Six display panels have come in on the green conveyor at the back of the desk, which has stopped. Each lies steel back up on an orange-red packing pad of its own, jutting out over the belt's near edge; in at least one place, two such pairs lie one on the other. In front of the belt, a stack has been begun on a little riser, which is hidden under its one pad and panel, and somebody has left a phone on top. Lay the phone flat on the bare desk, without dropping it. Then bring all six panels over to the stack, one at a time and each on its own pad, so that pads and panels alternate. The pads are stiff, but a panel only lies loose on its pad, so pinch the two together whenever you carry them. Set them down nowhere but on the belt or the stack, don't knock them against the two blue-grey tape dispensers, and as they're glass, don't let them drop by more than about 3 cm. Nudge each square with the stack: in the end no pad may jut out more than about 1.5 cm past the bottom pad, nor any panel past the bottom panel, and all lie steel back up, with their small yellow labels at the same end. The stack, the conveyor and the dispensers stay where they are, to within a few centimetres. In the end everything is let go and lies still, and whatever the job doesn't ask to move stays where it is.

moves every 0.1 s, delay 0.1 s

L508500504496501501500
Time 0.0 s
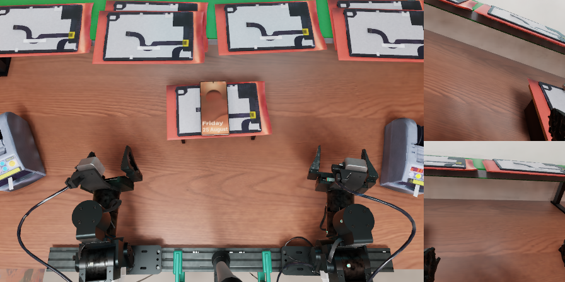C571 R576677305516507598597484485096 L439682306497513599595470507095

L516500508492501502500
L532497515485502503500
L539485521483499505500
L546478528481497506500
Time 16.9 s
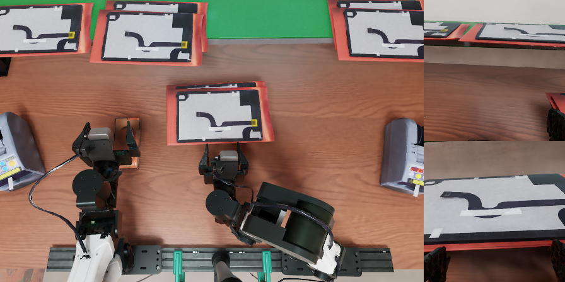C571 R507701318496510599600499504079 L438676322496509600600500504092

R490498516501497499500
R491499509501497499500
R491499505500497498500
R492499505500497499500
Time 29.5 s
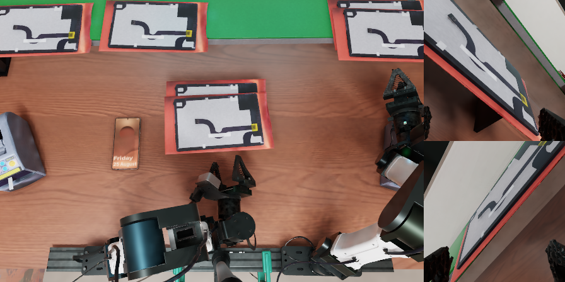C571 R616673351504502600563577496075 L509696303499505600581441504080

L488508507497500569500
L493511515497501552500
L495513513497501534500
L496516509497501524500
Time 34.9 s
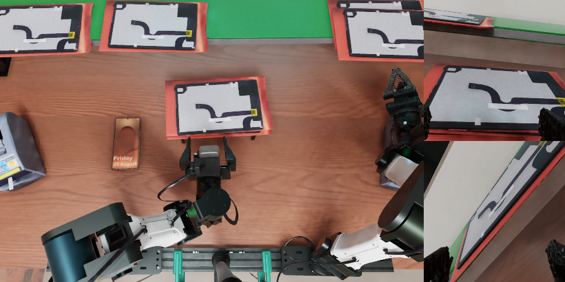C571 R616673351504502600563577496075 L492675314498506600598481503080

L450486542503501467496
L460503555502505470500
L469514564500509472500
L476516567500512472500
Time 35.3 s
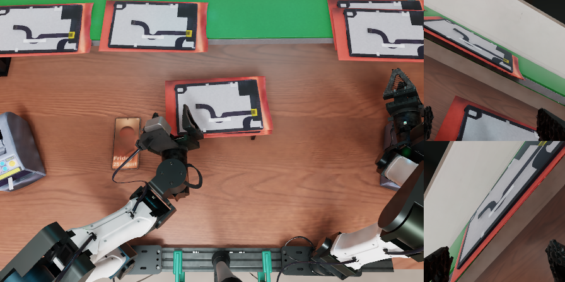C571 R616673351504502600563577496075 L472673333491504600588453509077

L482507568503512471500
L484503566504512471500
L490503550502511476500
L494501537502509480500
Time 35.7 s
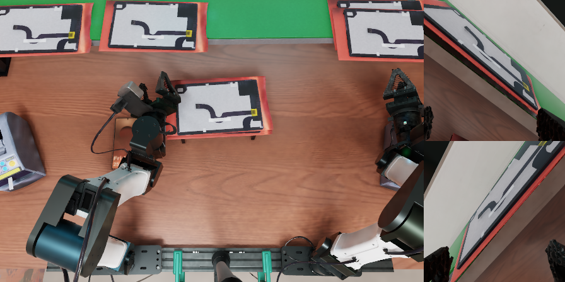C571 R616673351504502600563577496075 L462676356497503600573432504077

L501497518502507486500
L503497508502504491500
L503497501501502494500
L501497501501501496500
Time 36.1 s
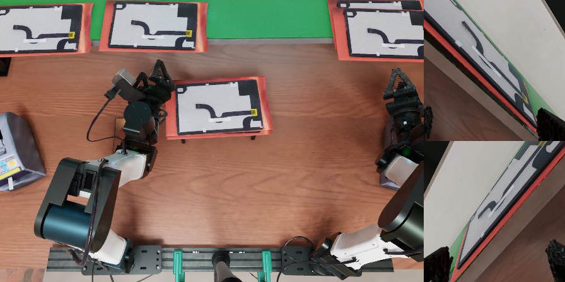C571 R616673351504502600563577496075 L462676360503503600566425500077

L500497501501500497500
L499497500
L498498500
L498498500
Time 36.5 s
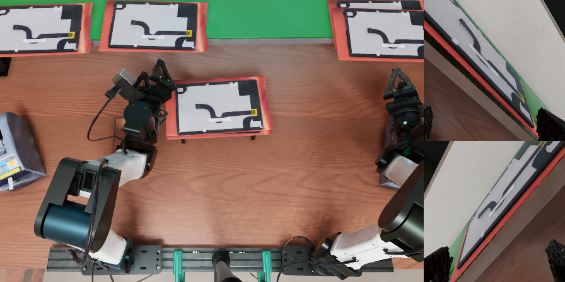C571 R616673351504502600563577496075 L463676360504502600565424499077

L498499500
L498499500
hold
hold
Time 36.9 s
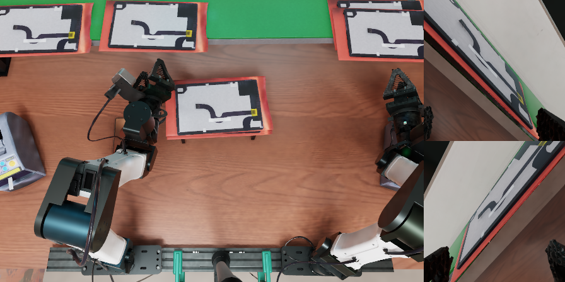C571 R616673351504502600563577496075 L462676360504502600564423499077

hold
L499500505500499490500
L499501511500499480500
L498504521499500460500
L497507528498500445500
L498507533498501447500
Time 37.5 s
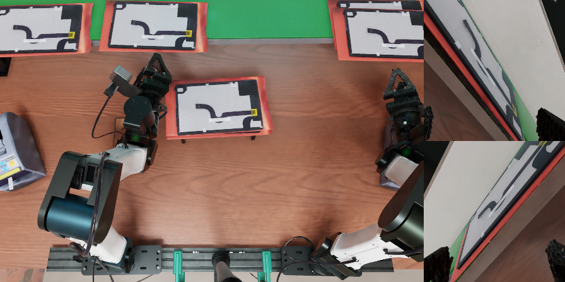C571 R616673351504502600563577496075 L461676366502501600539408500077

L502507536498502455500
L504507534498503471486
L505506531498503483486
L505505518498502492473
